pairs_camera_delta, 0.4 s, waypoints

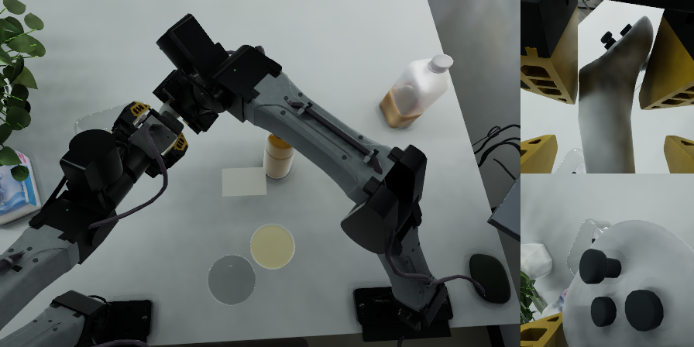R -160 -128 608, -58 1 82, 64 63 45, 48. L -188 -94 603, 31 -70 65, 72 62 33, 70. Camera 719, 3 -34 -94

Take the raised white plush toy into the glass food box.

R: position x=+0 y=+1 z=+3 rotation rx=-0.2 ry=+0.2 rz=-0.2 grip=-44 | L: position x=-2 y=-2 z=+1 rotation rx=+0.1 ry=-0.1 rz=-1.4 grip=+1
